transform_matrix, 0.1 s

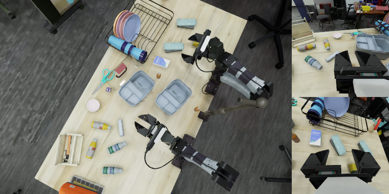R 259 -313 131, 86 -12 -49, 3 -95 30, 89. L 316 208 148, 97 -10 -23, -12 -99 -4, 30. Camera 239 257 1244, 9 -16 -98, -90 -45 -1
right matrix: 0.501 0.035 0.865 0.259 0.275 -0.954 -0.121 -0.313 0.821 0.299 -0.487 0.131; gripper: 0.089
left matrix: 0.229 -0.117 0.966 0.316 -0.064 -0.992 -0.105 0.208 0.971 -0.038 -0.234 0.148; gripper: 0.030

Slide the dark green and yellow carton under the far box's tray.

right matrix: 0.719 0.300 0.627 0.227 0.413 -0.910 -0.038 -0.347 0.559 0.286 -0.778 0.116; gripper: 0.088
left matrix: 0.343 -0.212 0.915 0.374 -0.095 -0.977 -0.191 0.174 0.935 -0.022 -0.355 0.149
